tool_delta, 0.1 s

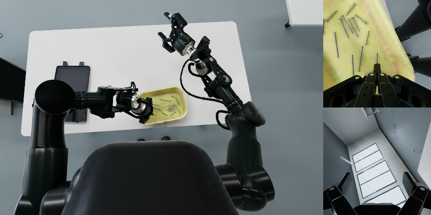R 1 668 464, -64 11 76, -29 88 -37, 88. L -54 882 112, 27 96 -8, -27 -1 -96, 2. Camera 935, 0 99 16, 100 0 0

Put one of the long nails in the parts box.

L475501452505499490498
